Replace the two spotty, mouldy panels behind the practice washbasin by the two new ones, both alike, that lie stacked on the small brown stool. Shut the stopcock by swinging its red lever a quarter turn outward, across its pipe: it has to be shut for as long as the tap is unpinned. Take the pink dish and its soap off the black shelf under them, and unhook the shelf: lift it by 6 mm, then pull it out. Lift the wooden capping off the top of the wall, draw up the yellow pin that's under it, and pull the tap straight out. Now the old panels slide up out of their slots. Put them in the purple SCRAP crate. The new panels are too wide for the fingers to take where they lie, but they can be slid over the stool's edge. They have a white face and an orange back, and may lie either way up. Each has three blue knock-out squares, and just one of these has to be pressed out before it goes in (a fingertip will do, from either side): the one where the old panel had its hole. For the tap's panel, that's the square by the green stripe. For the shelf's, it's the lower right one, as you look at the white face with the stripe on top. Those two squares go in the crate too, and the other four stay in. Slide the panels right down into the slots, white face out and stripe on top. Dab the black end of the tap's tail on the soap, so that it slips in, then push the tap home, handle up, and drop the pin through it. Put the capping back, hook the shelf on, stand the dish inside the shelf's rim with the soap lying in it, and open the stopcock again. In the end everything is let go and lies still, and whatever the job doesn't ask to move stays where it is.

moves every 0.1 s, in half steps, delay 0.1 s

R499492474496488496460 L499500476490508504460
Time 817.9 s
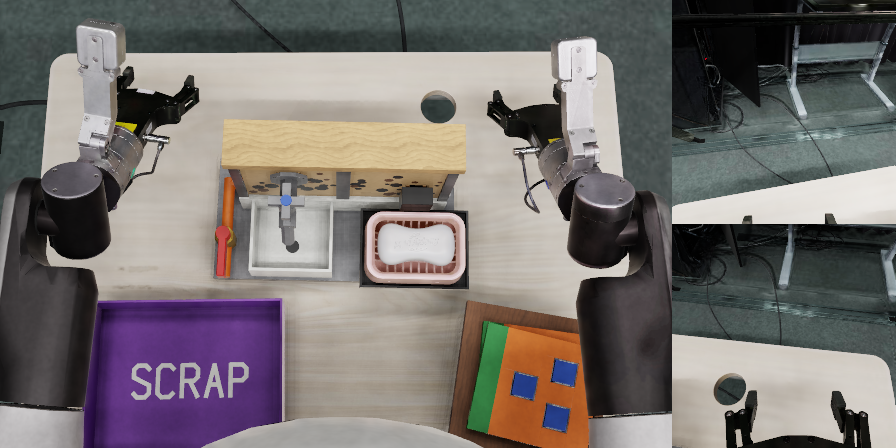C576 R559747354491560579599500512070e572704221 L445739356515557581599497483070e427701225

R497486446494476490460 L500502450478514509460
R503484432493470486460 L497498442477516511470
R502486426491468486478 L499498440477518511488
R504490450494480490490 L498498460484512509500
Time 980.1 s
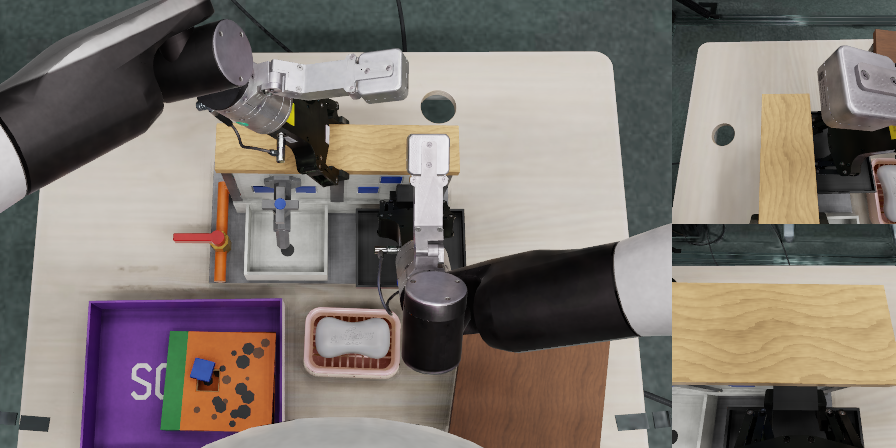C576 R522748320501573568600499499038e583650277 L501727328549587500500500400055e417636280

R500508498504500500490
R498512498508500500490
R498510498
R500504498
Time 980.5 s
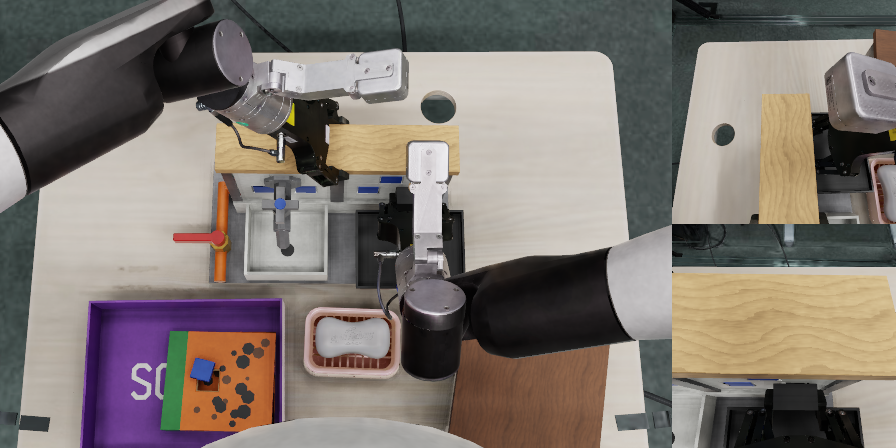C576 R521750319501571570600499500038e582652277 L501727328549587500500500400055e417636280

hold
hold
hold
R500502500500502500514 L500500500500500500514
R500502500500502500509 L500500500500500500514
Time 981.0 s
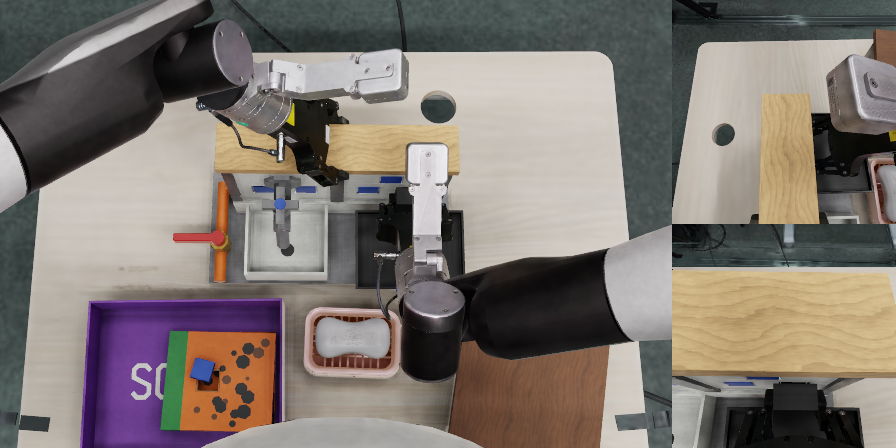C576 R522750319501571570600499499039e582652277 L501728328549587500500500400056e417636280

R498500500500500500507 L502498500500500500512
L502498502
R497474482 L500470500
R496450466 L500442500
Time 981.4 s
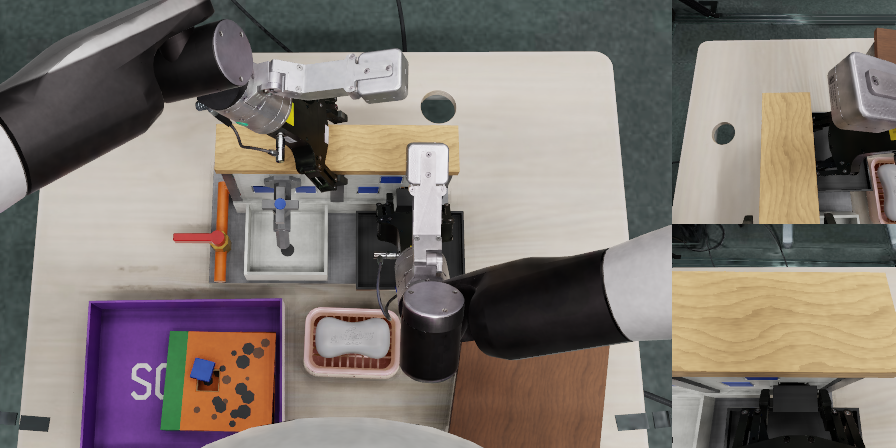C576 R521748318502571570600499499047e582651277 L500727328548588500500500400069e415634279

R488454465498488498500 L474446495500500500500
R482472465496476496500 L447466487500500504500
R484482467494476494500e522484493 L435480483500498506500
R485490473494478494500e522492491 L435484481500500506500
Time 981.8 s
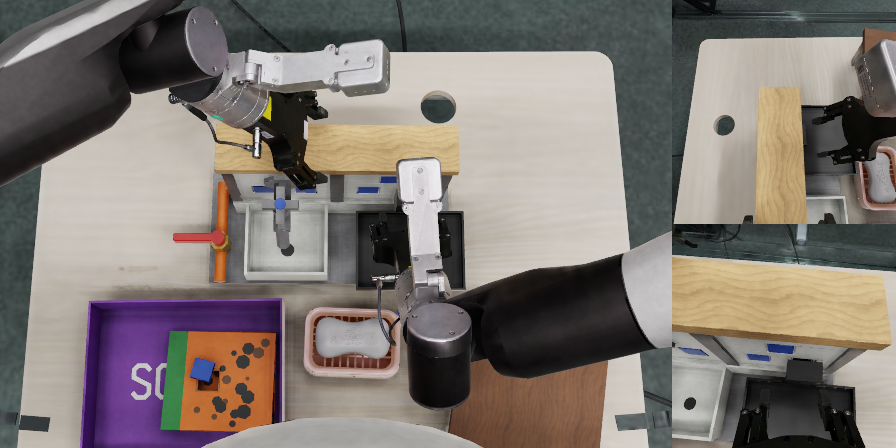C576 R519742311495573568599497510047e584646278 L493719326547588500500500400068e410630277

R483496475494478496500 L431492479500500506500
R483498475494476496500 L429496481500500508500e450496468
R491498486498486496500 L457496488e469502479
R487498481498480494500 L467494490
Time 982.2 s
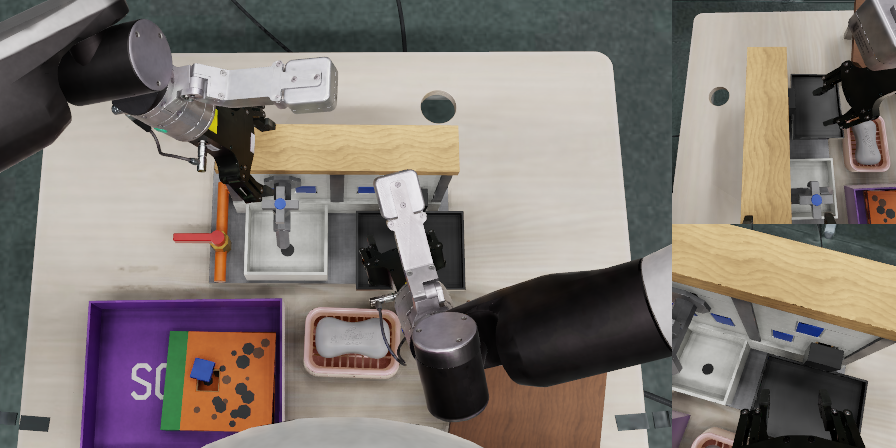C576 R515741306487576564596494526047e587644276 L479718322541591500500500400068e400627271

R474500465494466492500e518498491 L455496484500500504500
R472498461492462492500e523498489 L441496483500500506500
R476502459490466492500 L443494483500500506500
R476500461492466492500 L441496483500500506500
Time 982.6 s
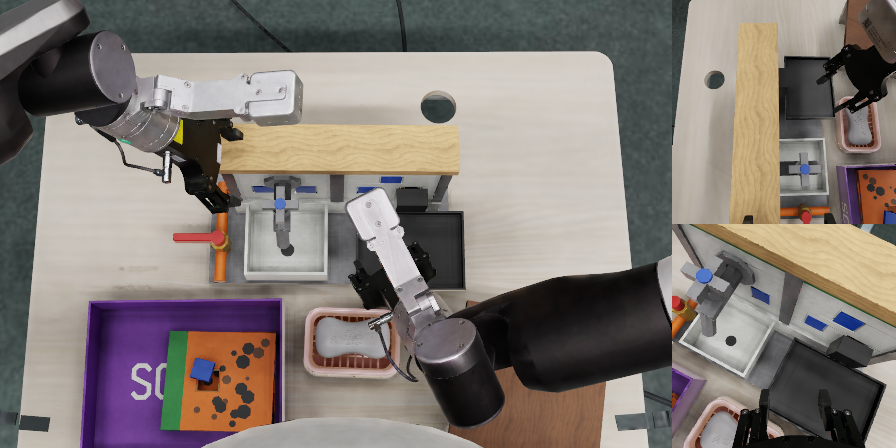C576 R510741297476580554586491550047e590643275 L469718319538592500500500400069e394626266

R476500463492464492500e512494493 L441498483500500506500
R478504461492462492500e516502491 L443506483500500506500
R482510461492466492500 L447514481500500506500
R486512461492464492500 L459530482500500508500
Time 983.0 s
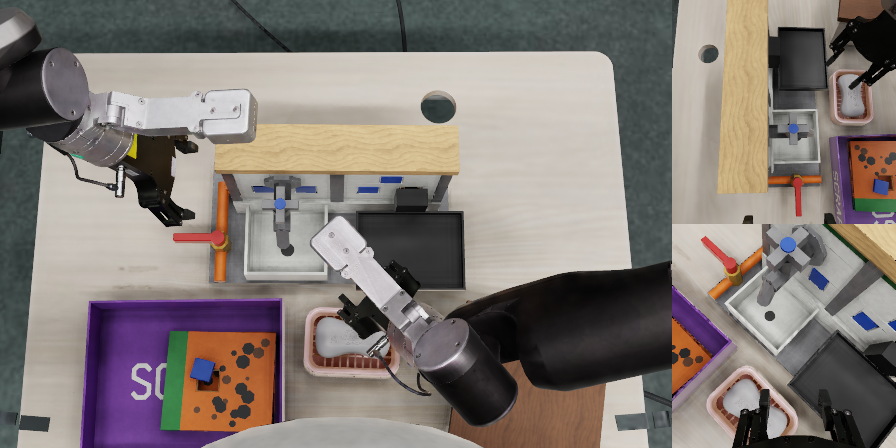C576 R506742290469584544571490570047e591641275 L458720315534594500500500400069e390625262

R486512463492462492500e504500498 L469544483500500508500
R492516464492464490500e508508496 L483554485498500508500e498530502
R494522462492466492500 L493560486498500506500e504534508
R496524462492466492500 L508560490500500504500
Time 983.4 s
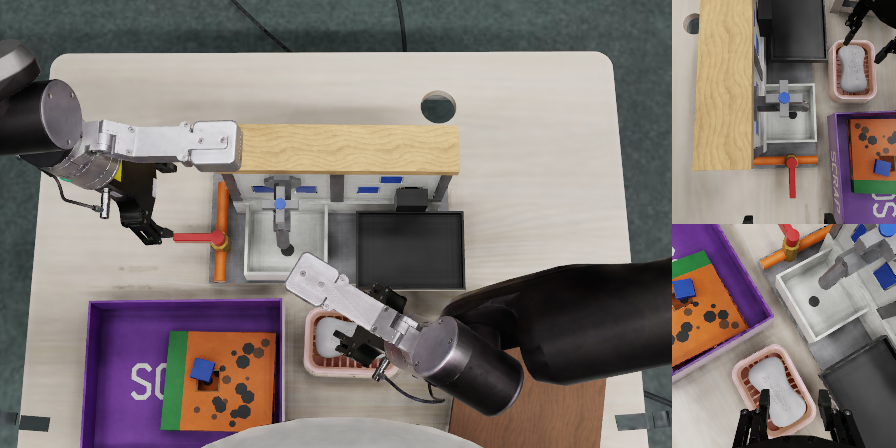C576 R503746281463589527546492589047e591640275 L452730313528596501500501400069e389628261

R502528462492464490500 L512560491500502506500
R501516482496478494500e506518494 L508536494
R503514484496482494500e512524491 L506532494498500504500
R503520474492480494500 L506536498
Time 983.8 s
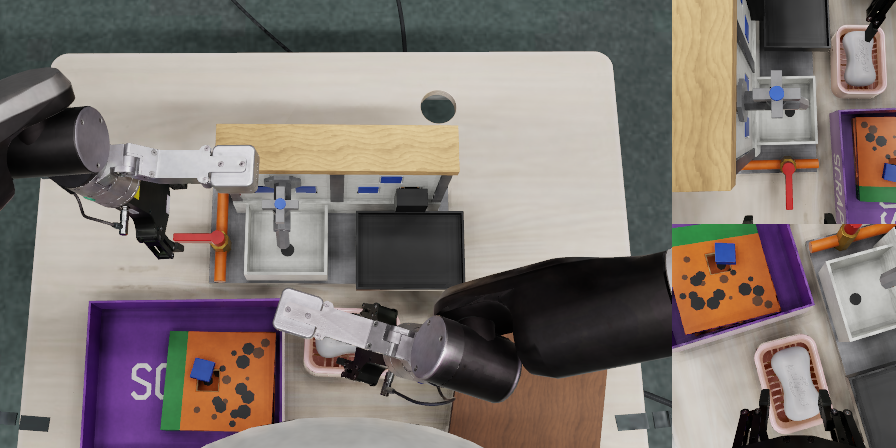C576 R503750275463592515527495596047e590641276 L453739312524597501500501400069e391633264

R501520476494480494500 L508538494498500502500
R501512488498488496500e502514498 L506522496
R502508490498490498500e508518494 L506516498500502502500
R501510484496490498500 L506518500
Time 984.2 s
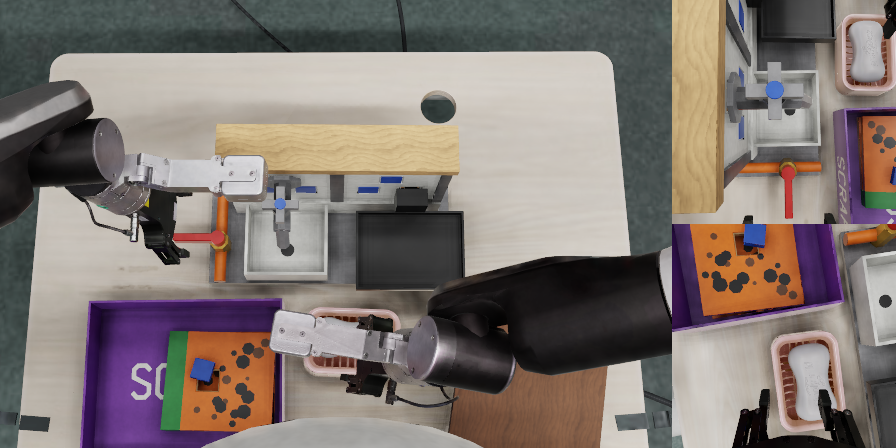C576 R503752271464593508515497599047e589643276 L454745311523597500499501400069e393635266

R501510488498490496500 L506518498
R501510488498490496500 L504516498500500502500
R500508490498490498500e504514496 L504514498
R502508492498490498500e508516494 L504514498
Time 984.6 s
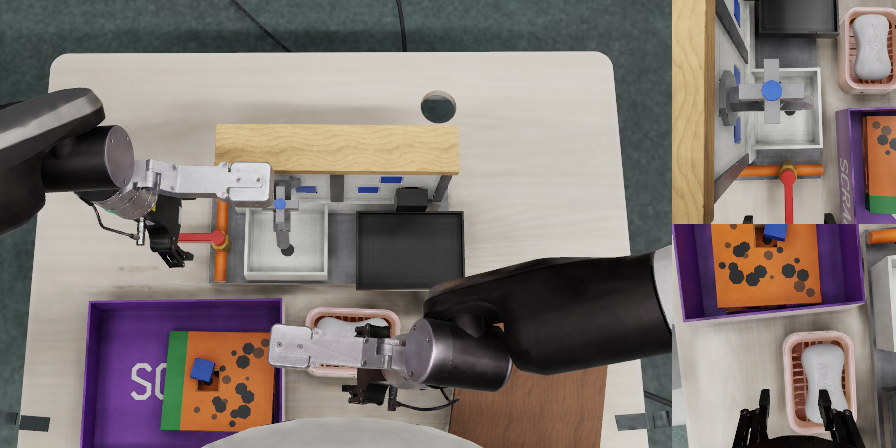C576 R503754269466594505507498600047e589644276 L454748311521598501499501400069e395637267

R502508490496494498500 L504516498
R500506494 L504512500
R500502496 L504504500
R500502498
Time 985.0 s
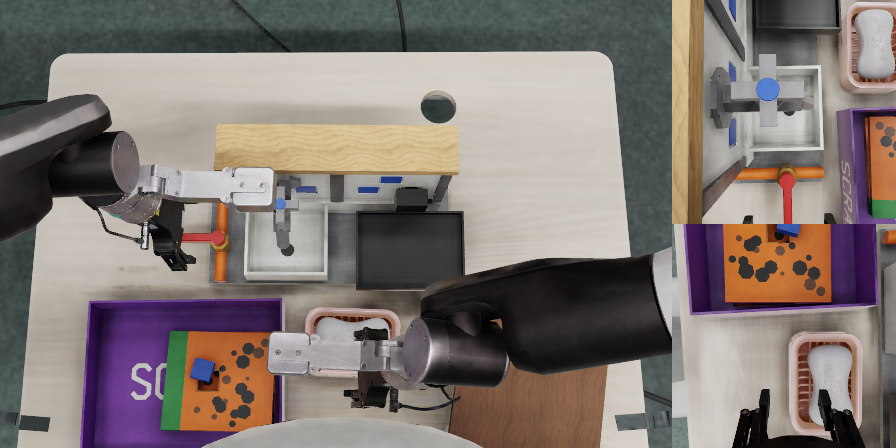C576 R503755268466594502505499600047e589646275 L454751310521598500499501400069e395638267

hold
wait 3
R500520498500498500471 L502516500500500500460
R500534500500498500471 L502530500500500502460
R502528496498498498481 L500524498498500502470
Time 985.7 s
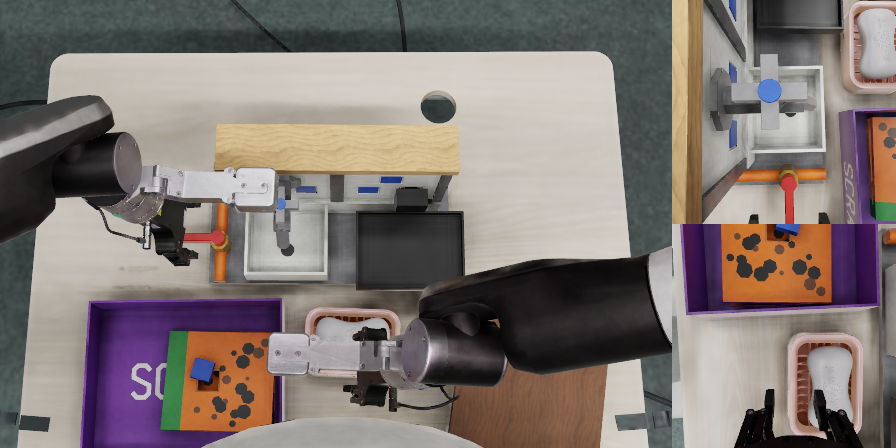C576 R503758268466594502504499600022e589647275 L455753311521598501499501400039e396639268

R500524496498500500495e504528492 L500522498498500500489
R500524498e507532488 L498524498
R502526496 L500524496
R500520498 L500518498
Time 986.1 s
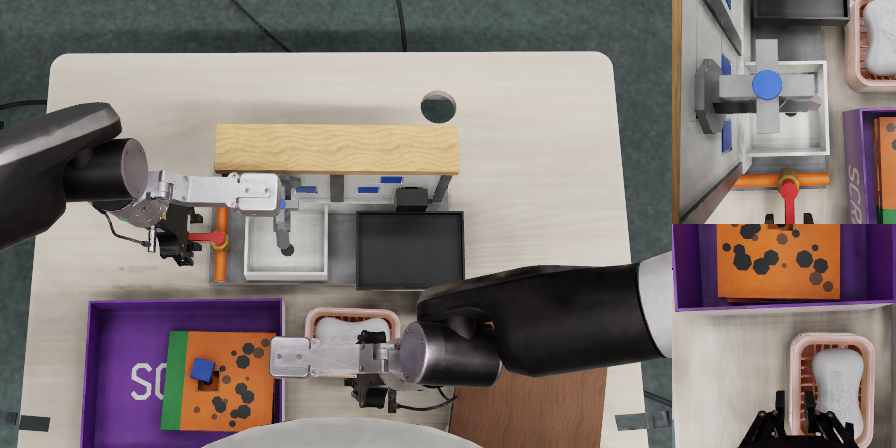C576 R503763268466594502504499600018e588652274 L455758311521598500499500400029e398642269

R498516498 L500516498
R500514498 L498516500
R500514498 L498516498
R500516498e504520492 L498514498
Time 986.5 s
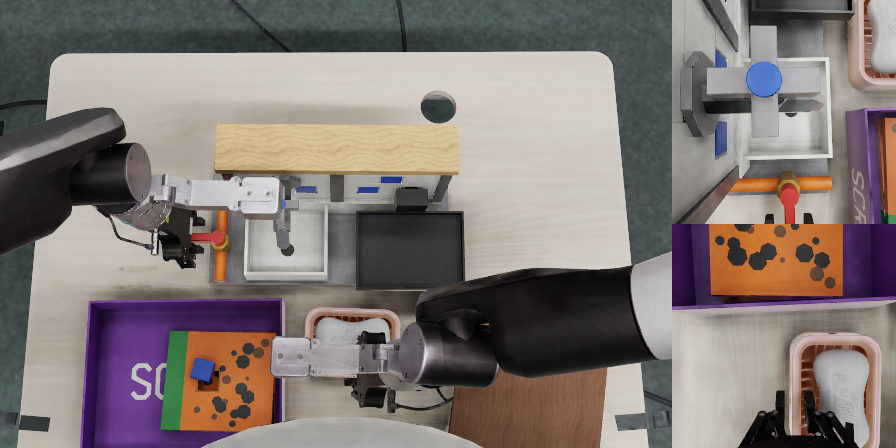C576 R503766268466594502504499600018e588654274 L455760311521598500499500400029e399644269

R500512496e506520490 L498510498
R502506496 L498506500
hold
hold
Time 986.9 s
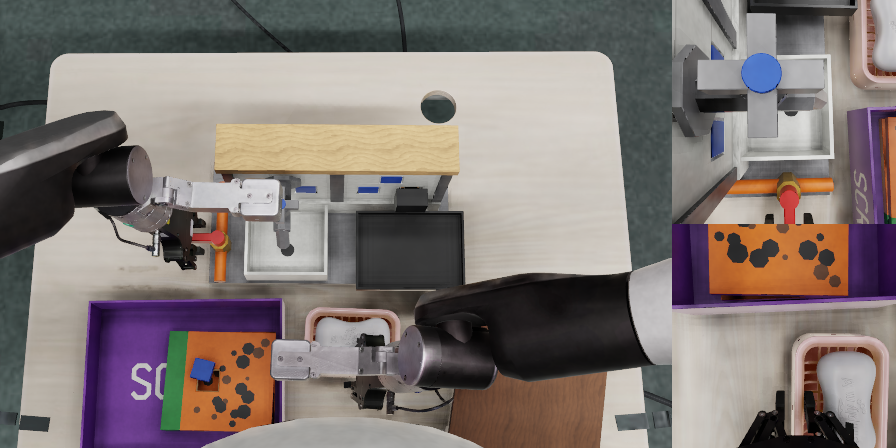C576 R503768267466594502504499600018e588656273 L455762310521598500499500400029e399645269

hold
R500500502500500498482 L498502500500500500478
R500500502500500498482 L500500500500500500478
R498498500500500500491 L500500500500500500486
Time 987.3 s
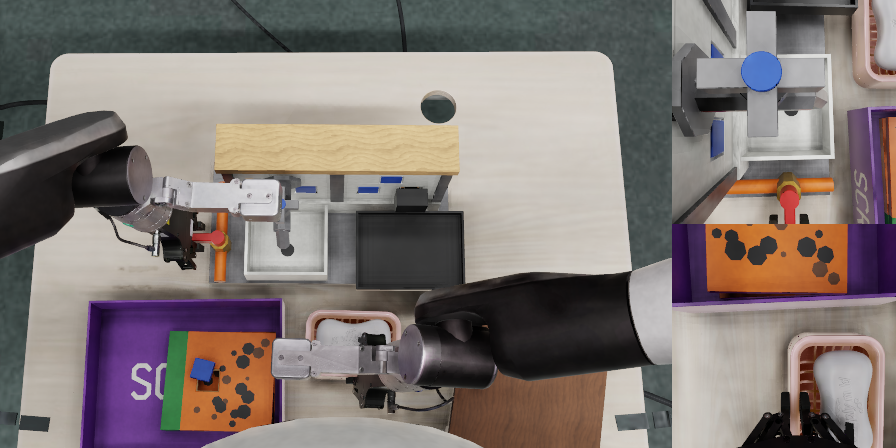C576 R503768268467594502504500600009e588656273 L455762310521598500499500400010e399645269

R498498500500500502492
R498498500500500500492 L500500496500484500500
L500500494500466500500
L502500492500460500490
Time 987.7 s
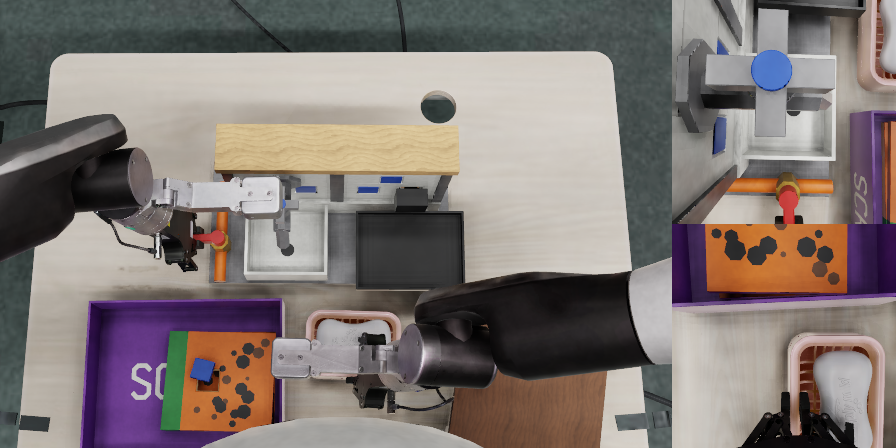C576 R504768268467594502504500600009e588656273 L455762310520598502511500401010e398646268

L502500492502462500490
L502500492502462500490
L504500492500460498490
Re508506494 L504500492500460498490
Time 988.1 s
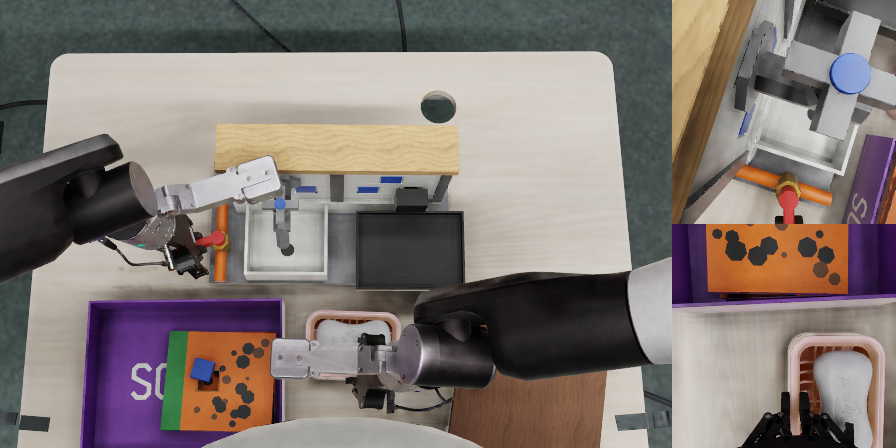C576 R503768267467594501504500600009e588656273 L456762308519598508539500408010e395650263

Re508506494 L504500492500462500490
L506500492500462500490
L506500492500462500490
R502482500 L506500494500462498490
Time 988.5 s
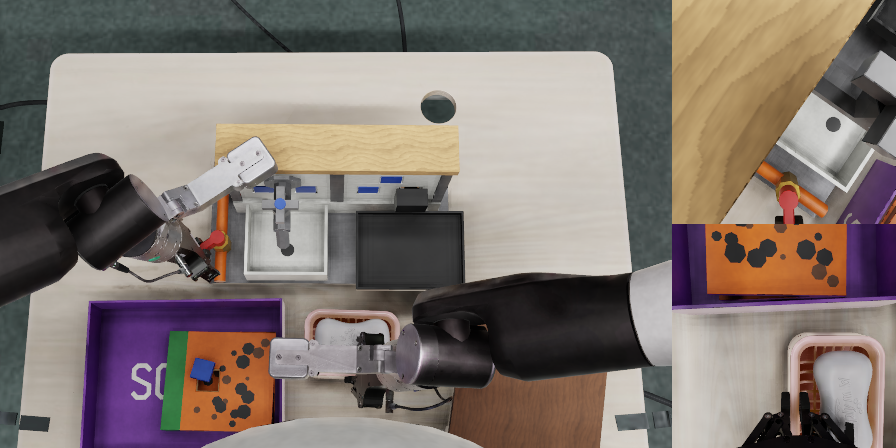C576 R503767268467594502504499600009e589656272 L456762306515598513564500423010e393656259

R500464504500498502492 L508500494500460498490
R498442508 L508500494500464500490
R500430508 L506500496500468500490
R498438508 L506500496500476500490
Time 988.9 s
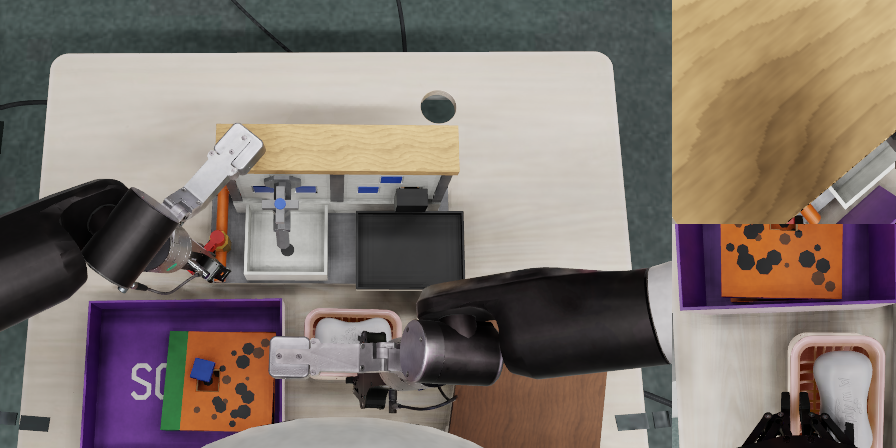C576 R503757267467594500503500600009e592652272 L458762305511598517582500442010e392662255

R505440518 L506500496502476500490
R511434525 L506500496502470500490
R509444528504500500492e527474487 L506500498500476498490
R518470543508500500492e525482485 L506500498498478498490
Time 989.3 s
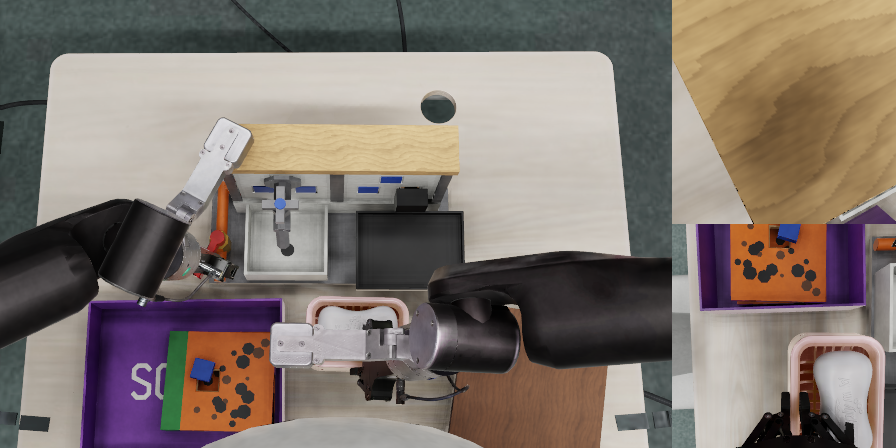C576 R505746271467594502502499600009e596645271 L459762304508598519591501458010e393665254

R531490555506500502492 L506500498500474500490
R537496562506502500492 L506500498500476500490
R541500564506502500492 L506500498500476500490
R539500560506500500492 L506500498500474500490e510522492
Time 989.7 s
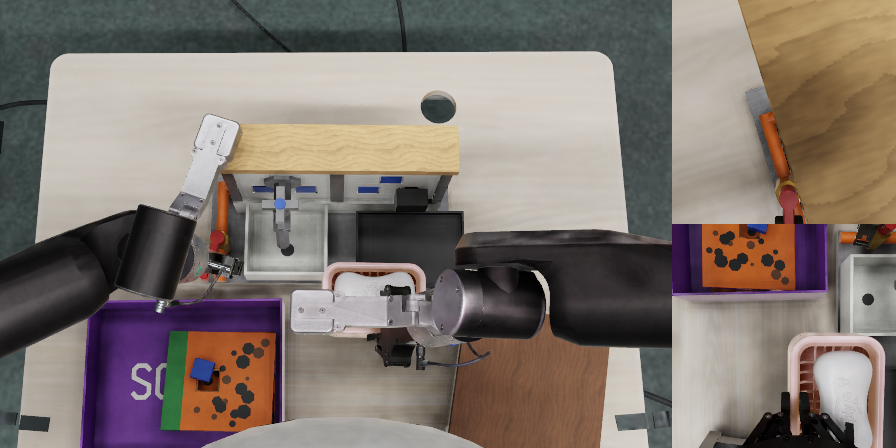C576 R511744281466594504501496600009e600641269 L460762304505598520597500476010e395668253

R539502556506502498492 L506500500500478500490e510522492
R526500537 L504500500500484500490
R521506527504500500492 L504500500500486498490
R519510525 L504500500500486498490
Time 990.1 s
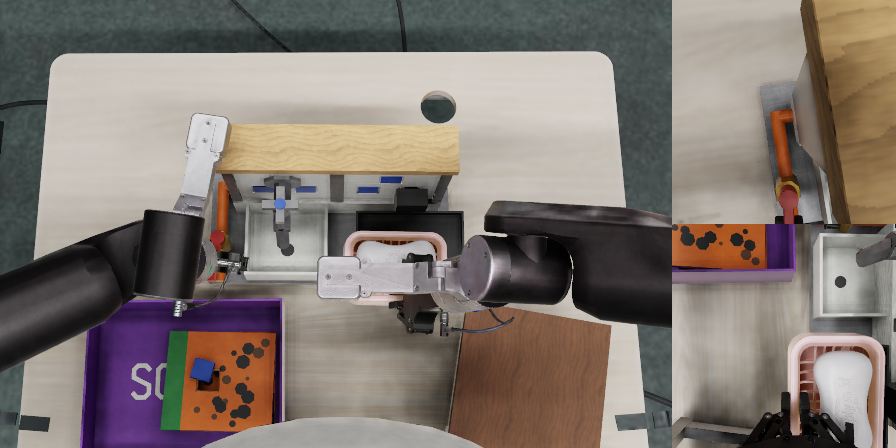C576 R516745289466594507501493600009e602638267 L461762304502598521599500489010e396671252

R519510523 L504500500500488500490
R515508521502500500492e508506494 L502500500500490500490
R513506517e508506494 L502500500500492500490
R511506511 L502500500500494500490
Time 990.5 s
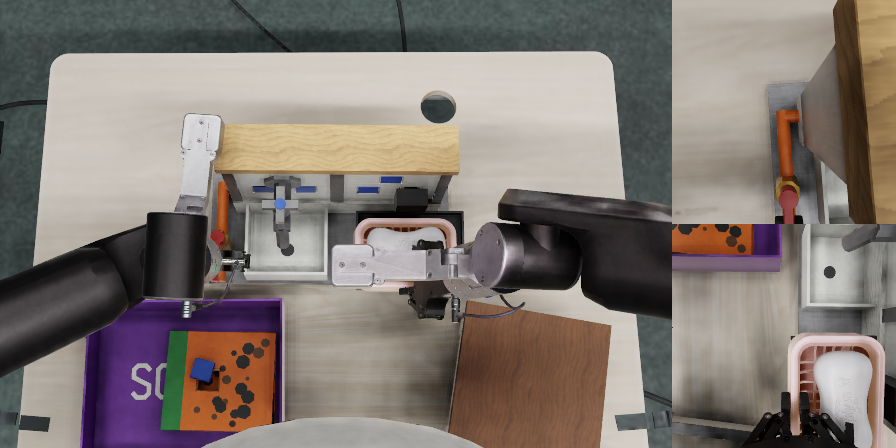C576 R520747293466594508501492600009e603638267 L461762304500598521600501496010e397672252

R509506512502500500492 L502500500500494500490e502492510
R511508511 L502500500498494500490e503490512
R511508511 L502500500498494500490
R508504508
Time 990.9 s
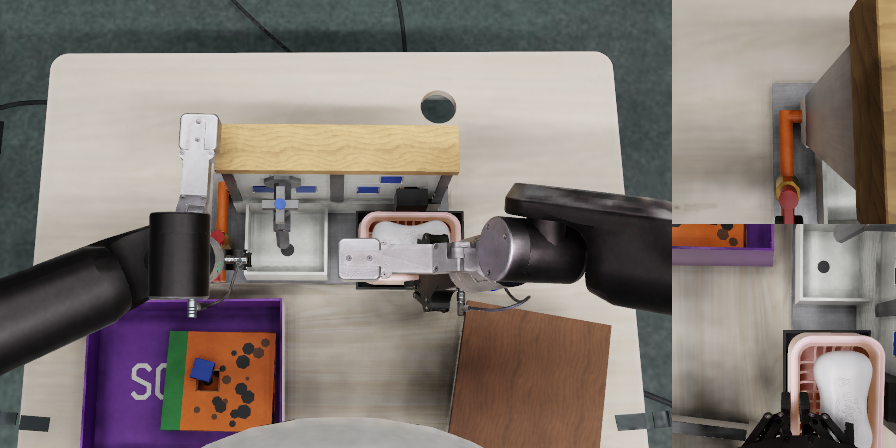C576 R521748295466594509501491600009e603639266 L462762304499598521600501500010e398671254

R504502502
hold
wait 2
R500508502 L502500500500500498520
R498514502496500500492 L502500500500500498520
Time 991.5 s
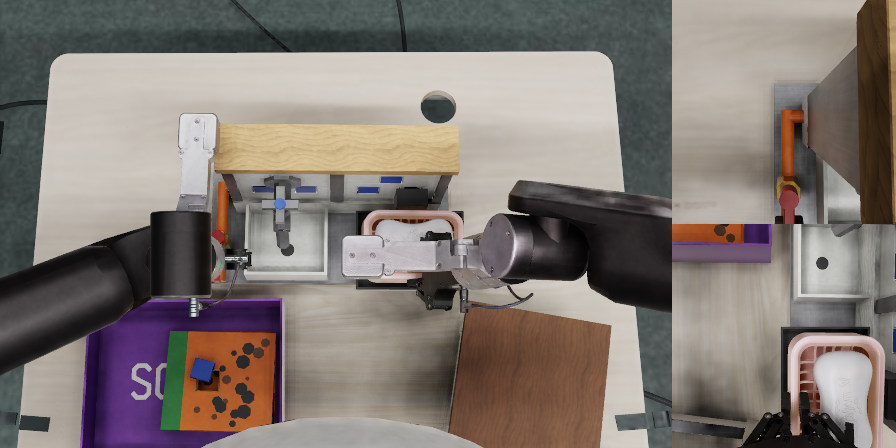C576 R522748296466594509501491600009e603639266 L462762304499598520600500501012e398671254

R498514500 L500500500500500500517
R498512498 L498500500500500500505
R500512498498498500492
R500514500 Le498488510
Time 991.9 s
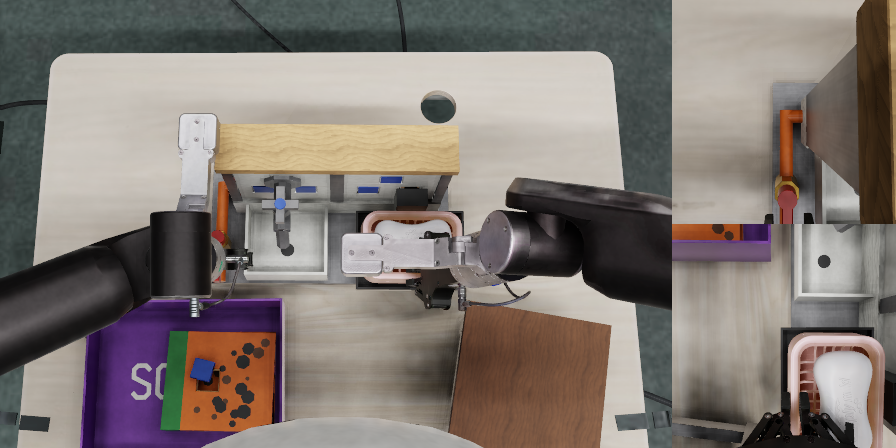C576 R521751296466594507501493600009e602640267 L462762304500598520600500501029e398671254

R500514500 Le499486512
R500510498 L494496504
R500504498 L496498502
hold
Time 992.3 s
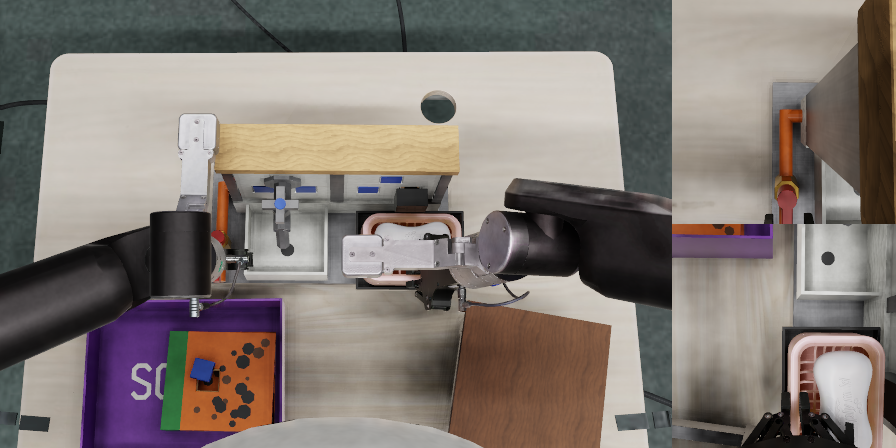C576 R522753296466594507501493600009e602641268 L462762304500598520600500502029e398670255

hold
hold
R498500500500500500514 L498498500
R498500500500500500510
R500500500500500500507
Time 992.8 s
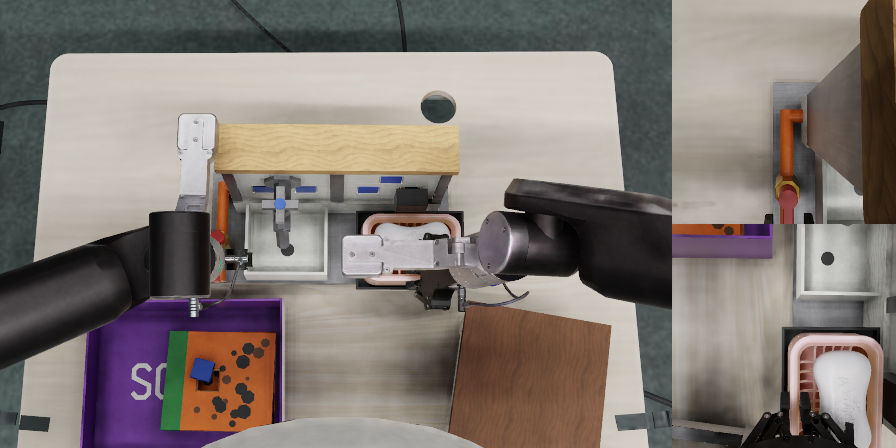C576 R522753296466594507500493600017e602641268 L462762304500598520600500501029e397669255

hold
L500476502
L500454500
R500486496 L494434506508510500500
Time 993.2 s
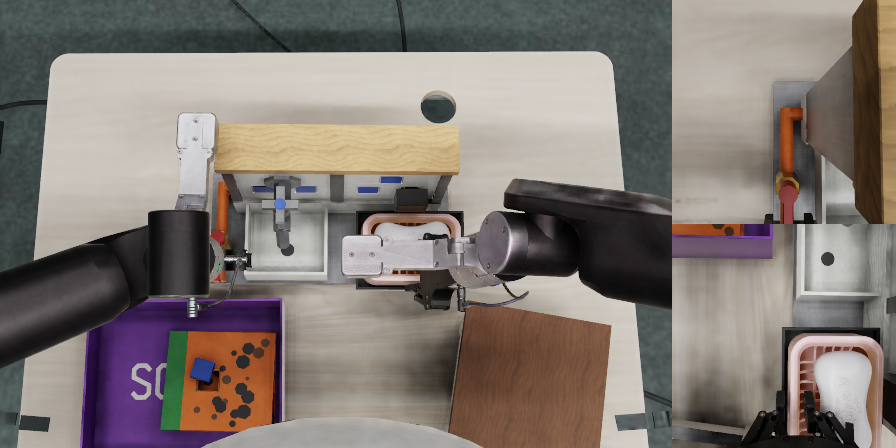C576 R522753296466594507500493600018e602640267 L462758303500598520600500501029e396667255

R500474492 L486428509514518499500
R502476498 L484450509510514500500
R506446498 L484456509510516498500e467460490
R512412493 L480448509516524497500e461452480
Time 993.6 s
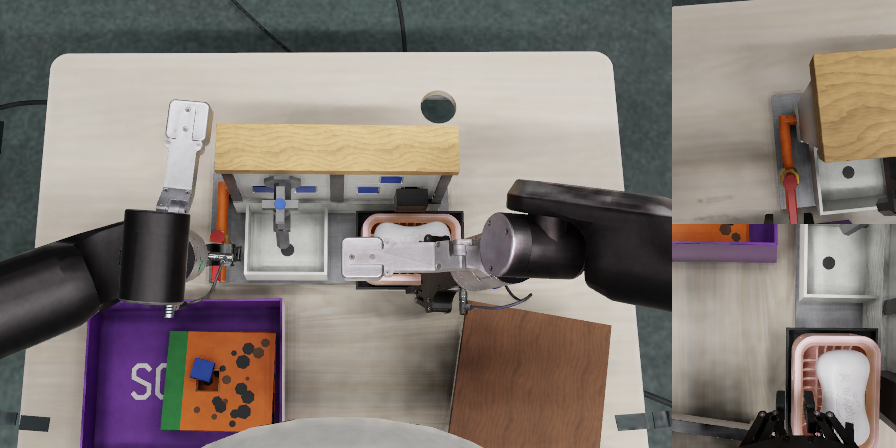C576 R522747293467594506500494600018e605637265 L460747304504596527599499489029e389661252

R522392491 L472440509518528499500
R531392484 L474442505516528499500
R522434495e534482458 L482466505510514500500
R508478506e513502483 L492490502
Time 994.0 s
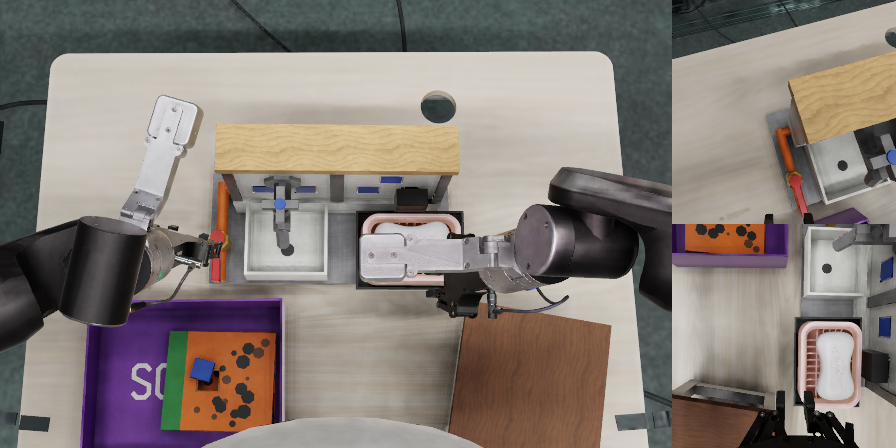C576 R526728291467594507500493600018e612630258 L455736305510593536596500472029e383654248

hold
hold
hold
hold
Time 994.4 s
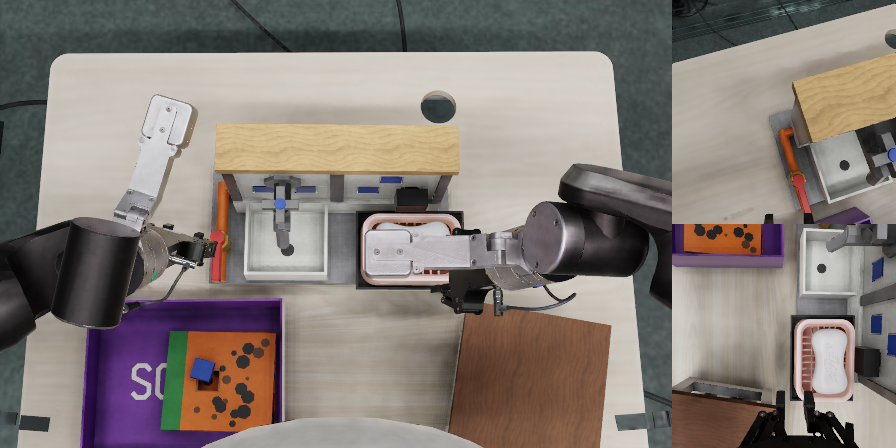C576 R526728291466594507500493600018e613630256 L455736305510593536596500472029e382653247

hold
hold
hold
hold
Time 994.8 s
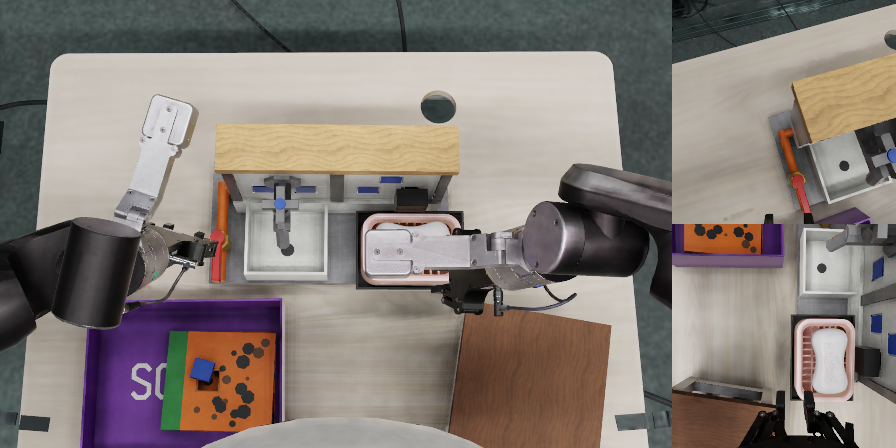C576 R527728291466594507500493600018e613630256 L456736305510593536596500472029e382653247

hold
hold
hold
hold
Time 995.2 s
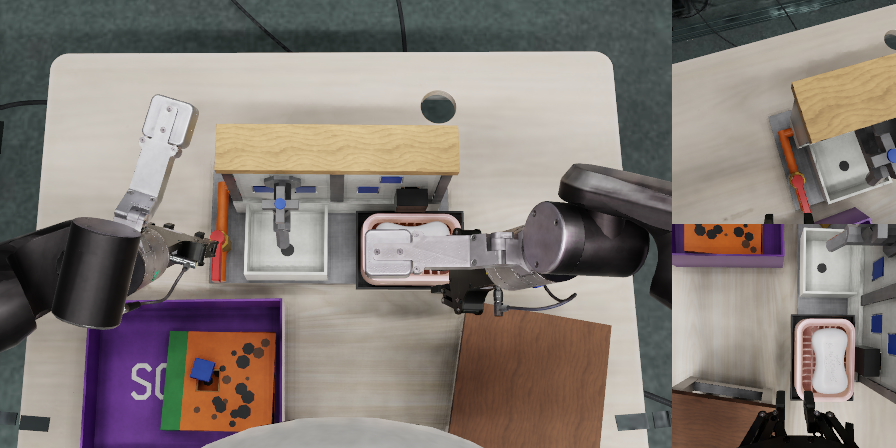C576 R527728291466594507500493600018e613630256 L456736305510593536596500472029e382653247

hold
hold
hold
hold
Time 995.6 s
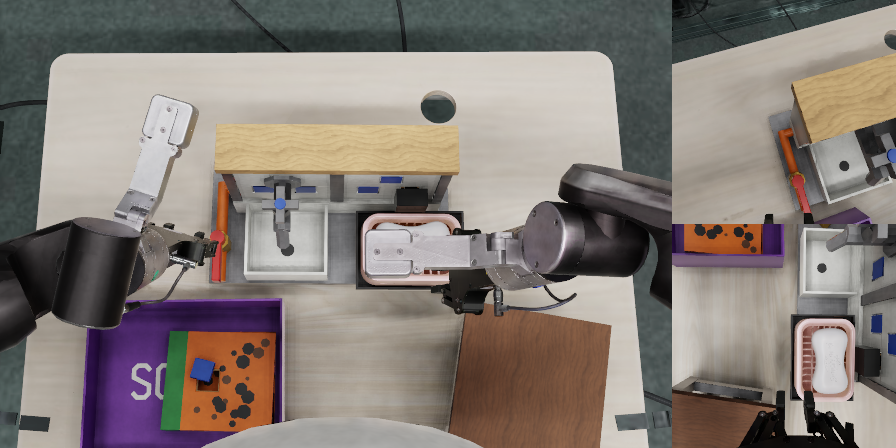C576 R527728291466594507500493600018e613630256 L456736305510593536596500472029e382653247

done
